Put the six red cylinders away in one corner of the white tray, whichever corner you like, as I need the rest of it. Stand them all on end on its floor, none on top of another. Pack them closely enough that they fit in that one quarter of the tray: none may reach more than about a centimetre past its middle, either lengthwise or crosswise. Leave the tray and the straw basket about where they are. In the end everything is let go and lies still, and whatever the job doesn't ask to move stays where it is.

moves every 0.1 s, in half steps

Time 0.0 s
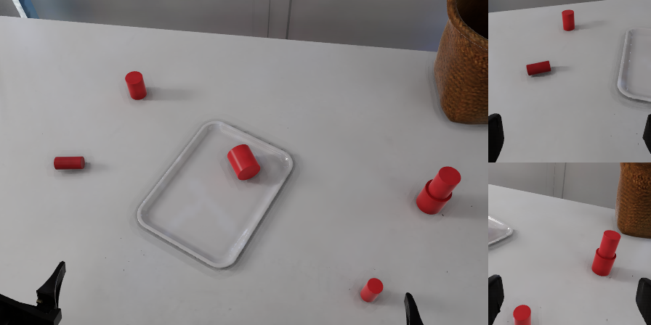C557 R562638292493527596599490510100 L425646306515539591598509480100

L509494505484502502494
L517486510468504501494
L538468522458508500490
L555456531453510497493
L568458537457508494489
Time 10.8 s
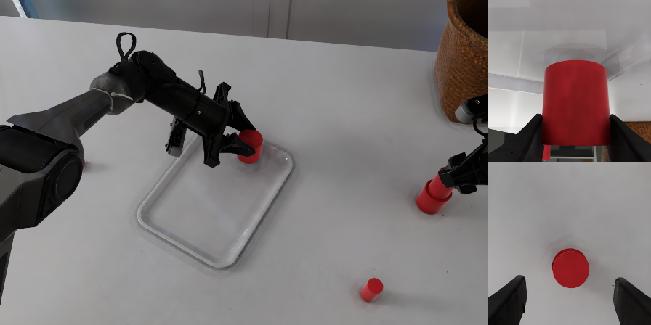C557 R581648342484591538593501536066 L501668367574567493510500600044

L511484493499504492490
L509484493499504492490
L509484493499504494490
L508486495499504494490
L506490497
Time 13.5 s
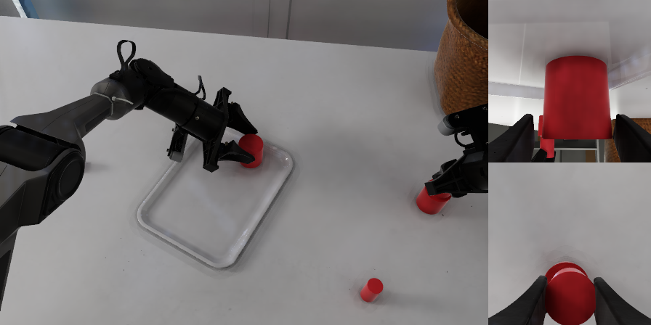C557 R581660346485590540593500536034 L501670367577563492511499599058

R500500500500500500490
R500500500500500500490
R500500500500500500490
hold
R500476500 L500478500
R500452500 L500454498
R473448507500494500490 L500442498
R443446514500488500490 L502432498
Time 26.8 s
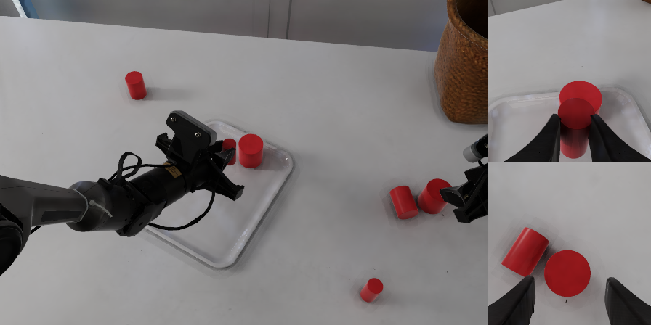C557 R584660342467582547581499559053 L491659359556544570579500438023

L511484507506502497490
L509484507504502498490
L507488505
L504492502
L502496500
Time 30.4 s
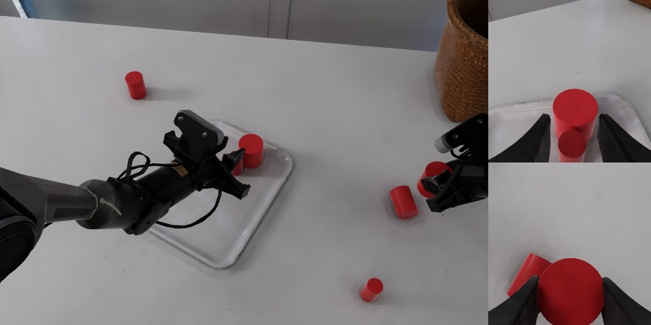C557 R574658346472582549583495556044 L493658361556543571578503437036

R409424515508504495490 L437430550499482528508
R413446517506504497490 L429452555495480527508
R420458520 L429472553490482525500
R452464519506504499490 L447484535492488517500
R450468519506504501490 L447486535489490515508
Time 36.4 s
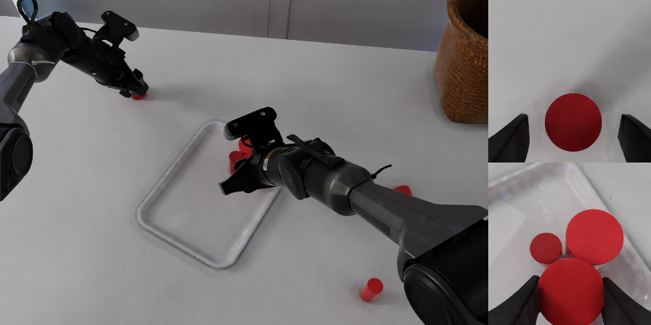C557 R502669356472581551587499549044 L442672407532587537578498437065

R499514490 L510496515508500499500
R499512490 L505496514
R499510490 L503496512
R499510490 L501496512
R499510490 L501496512
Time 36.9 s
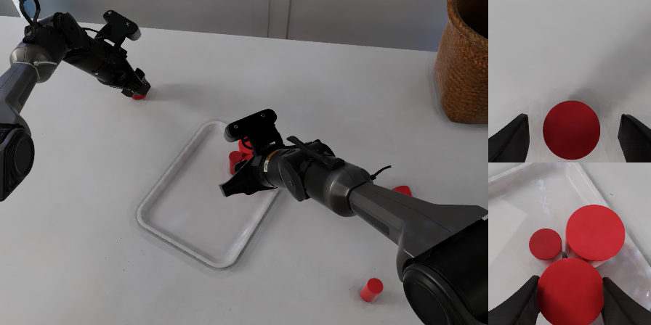C557 R502670356472582551587499549044 L443672408532587538577499437065

R499506494498498498515 L501496510504500502460
R500504496498498498515 L503498506502500502460
R500502498500498498510 L502500502500500500472
L502500500500500500489
L500500500500500500490
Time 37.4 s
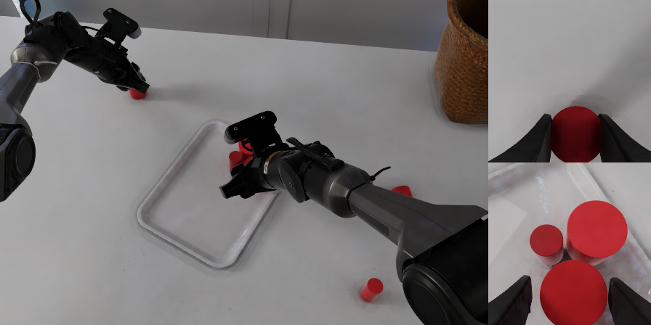C557 R502671355472582550587499549058 L443672409532586539578500437034

L500500500500500500490
R500478500 L500486500
R500456500 L500472500
R500436500 L518444478502500500490
R498418502 L535422452502500500490
R516424482498506500500 L548428435
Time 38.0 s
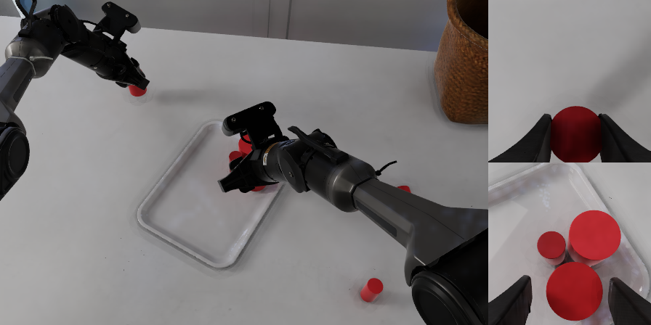C557 R502666355473583549587499550058 L444666406532586540578500437034

R536438458494510499500 L558442432502504500490
R552454441488516499500 L558460432500504500490
R562474432486518497500 L554476432498504500490
R566488431486518497500 L552482435498504498490
R568494431488518497500 L550484435498504498490
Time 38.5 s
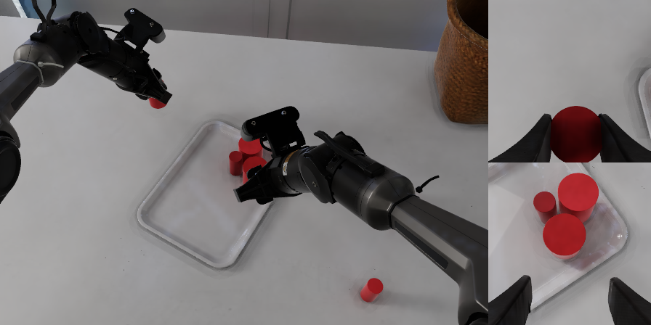C557 R511657343479587545590500543058 L458659391534586537574500433034

R553494450492516499500 L535484452
R553494450492516499500 L537486452500504498490
R557496446490516497500 L543488447500504498490
R566498437488518497500 L548490439500506500490
R553498450490514497500 L539490452
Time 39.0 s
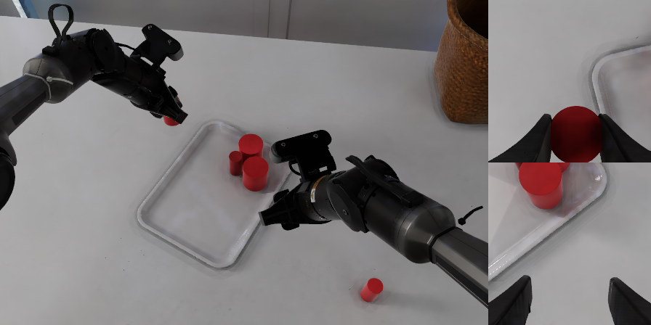C557 R521658331484590540594501535058 L467658381535587535571499430034

R553500448490516499500 L541490450500504498490
R557502444490516497500 L543492446500506498490
R564504435488518497500 L544494439500506498490
R551502449492516497500 L535492452502506498490
R551502449492516499500 L539494450502506498490
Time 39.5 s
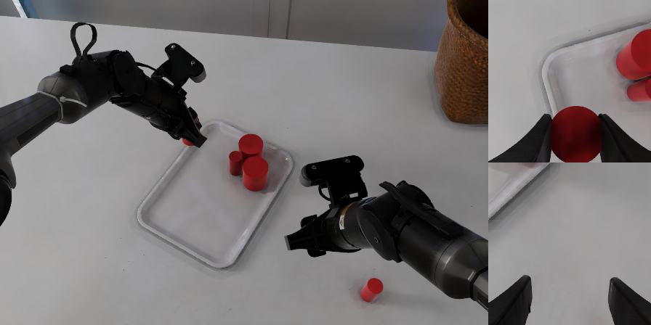C557 R531659320489593535596501526058 L476658370537587532567500426034

R557502442490516499500 L545494445502508498490
R562504436488518497500 L546494441502508498490
R549504447490516497500 L539494452
R542502454490514499500 L534494456500504498490
R538500458492512499500 L528494463500504498490
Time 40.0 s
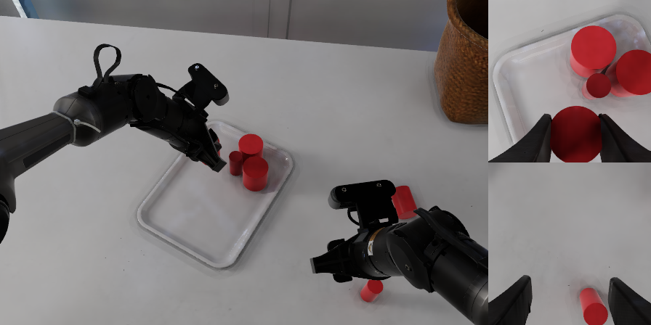C557 R540659311494595530598500519058 L484658360539587531562500422034

R536500460492512499500 L523494468502504498490
R531502465494510501500 L519494472
R525500471494510501500 L516494476502502498490
R522500476496508500500 L514492481
R518500478496508500500 L510492483500502498490
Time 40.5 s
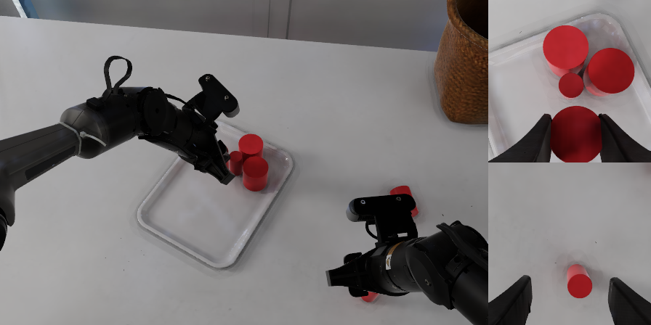C557 R545660305496596527599500514058 L488658355540587530560500420034

R518500478496508500500 L508494483
R518500480496508500500 L508494483500502498490
R518500480496506500500 L508494483
R512498483496506500500 L507492487
R509498487 L503492492
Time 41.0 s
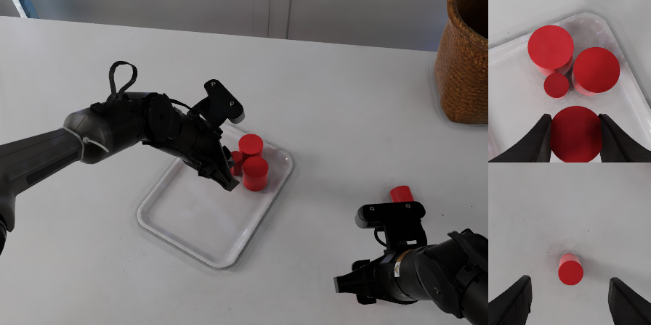C557 R548660302497597526599499512058 L490658353541587529558500419034

R507498491 L502492496
R505498493 L498494496
R505498493 L498492496
R503498494 L498494498
R503498494 L500496500
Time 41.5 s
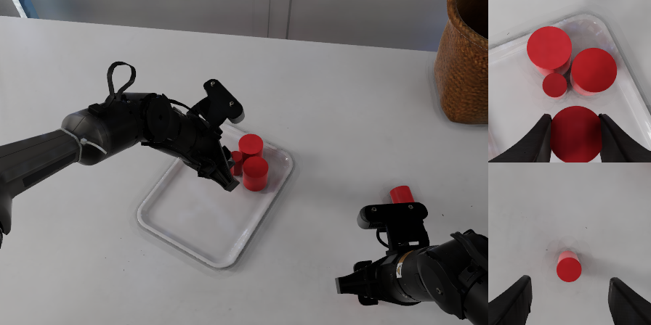C557 R548660302498597526599499511058 L490658352541586529558500419034

R502500496
hold
hold
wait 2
R510500515514500503500 L500486500
R519500530528498503500 L500472500
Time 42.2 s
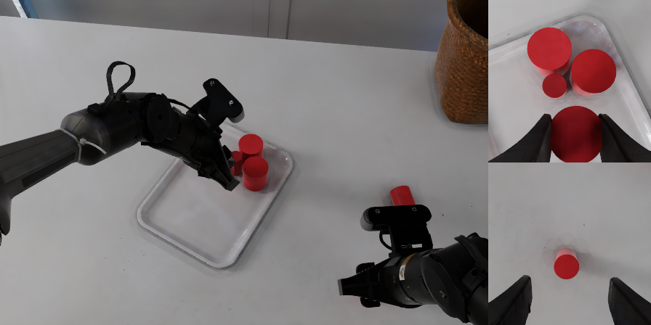C557 R549660302497596527600500510058 L490657352541586530559499419034

R527498548541496504500 L500472500500484500490
R528496560547494503500 L498478498500470502490
R533496567548492499505 L496492498498458502490
R533496571550492495505 L494504503500452502490
R538496575550492493505 L490510505500450500490
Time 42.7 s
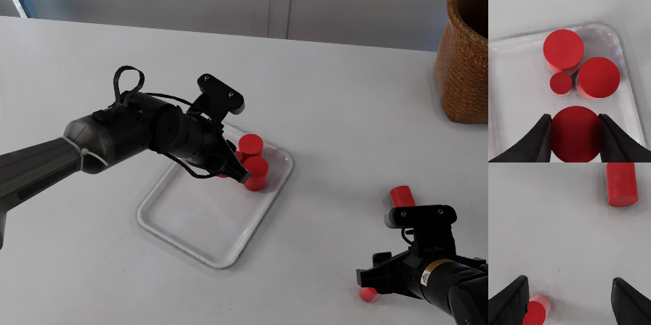C557 R556661312495584554599499510063 L490654352533587538577499436034

R540500578549490491500 L490512505500450500490
R540506576543490490500 L492510505502452500490
R533506571539490488500 L495508507502458500490
R526506560533490489500 L494510505502466502490
R523504550527494489500 L492514505500474504490
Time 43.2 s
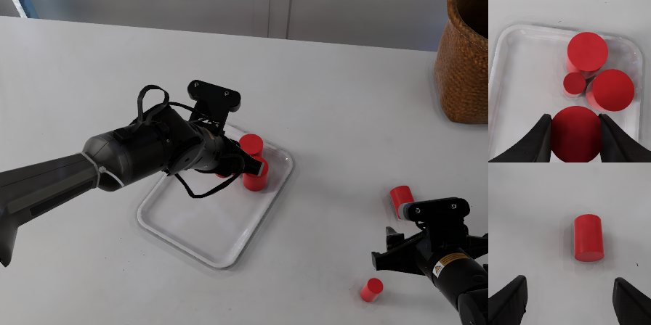C557 R563663324497569572599491514064 L489654352522585547592498461034

R520504540521496492500 L490516503498478504490
R515504535517496492500 L490516503497482506490
R513504527514496495500 L492512503499486506490
R508504523512496495500 L494512503499490506490
R508504521512496497500 L494512503499490506490
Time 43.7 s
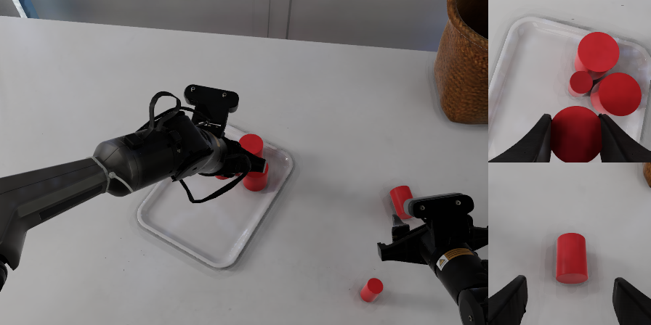C557 R567664330498561579598486513064 L489655352516586549596497473034

R506506520512496495500 L494512505499490506490
R506504520512496495500 L494512505499490506490
R504504516508496495500 L492510505499494506490
R501502512506496497500 L492510503499496506490
R499502508 L494510503499498506490
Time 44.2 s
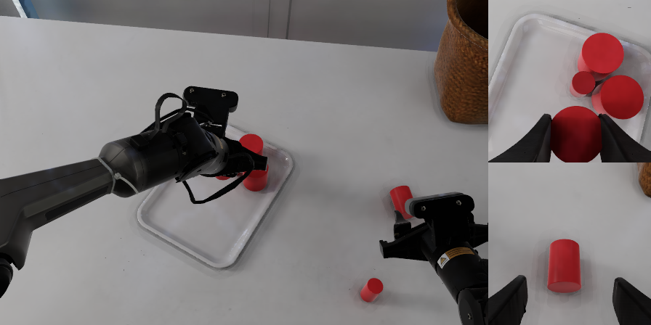C557 R569665332499558582598484513064 L489656352514586550598497478034

R499500506 L494510503499500506490
R497500506 L494510503501500508490
R497500506 L494508503501502506490
R495500507 L496504502
R496498504
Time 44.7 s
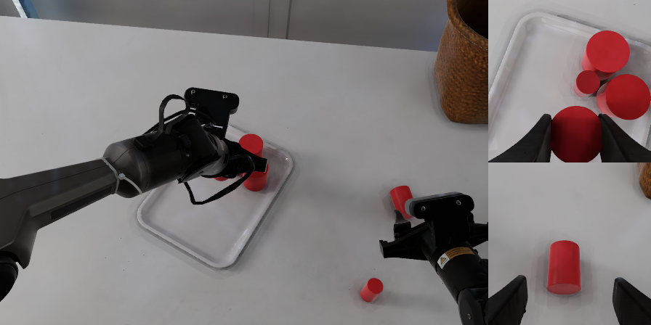C557 R568665333498557582598484514064 L488657353512586550598499479034

R498498504
hold
hold
hold
hold
L502522500
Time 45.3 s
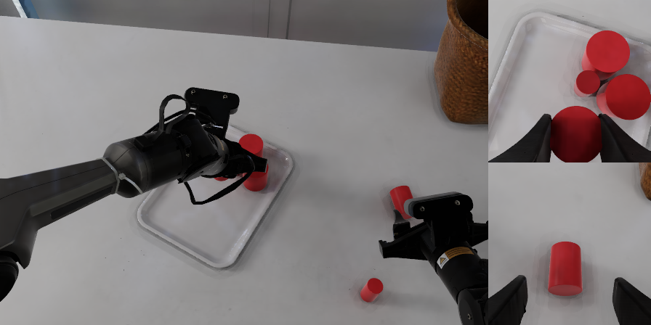C557 R568665333498557582598483514064 L488657353511586550598500478034

L502544500
R499508508500500500491 L506556499
R500518516500500500491 L508560501
R498530524500502500495 L512546501
R499536530 L514536501
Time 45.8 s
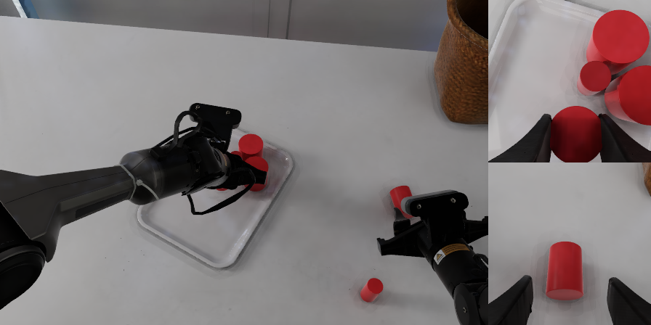C557 R569669336498557582597483514056 L488667353510586549598501478034

R499540532 L512524501
R497542534 L508520499
R497532526 L506516497
R496522519 L504514498
R497510510 L504510498
